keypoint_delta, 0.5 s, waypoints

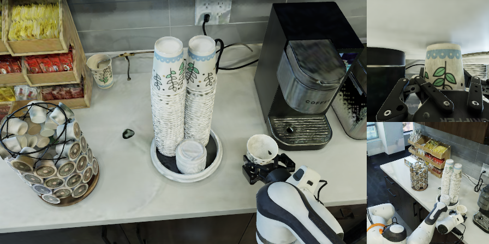R 221 799 477, -28 38 88, -95 0 -30, 74. Camera 850, 0 80 60, 100 1 0

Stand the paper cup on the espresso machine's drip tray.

R552441528462500487539500512
